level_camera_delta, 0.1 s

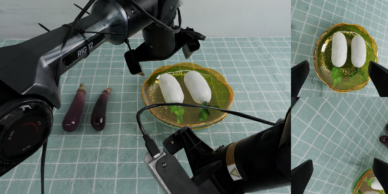R 61 377 170, -39 89 23, -55 -43 71, 101. L 41 346 454, 15 88 46, 93 -28 22, 102. Camera 521, -1 71 70, 100 1 0

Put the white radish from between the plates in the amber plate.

R500500500500500500501 L498497499499500500499
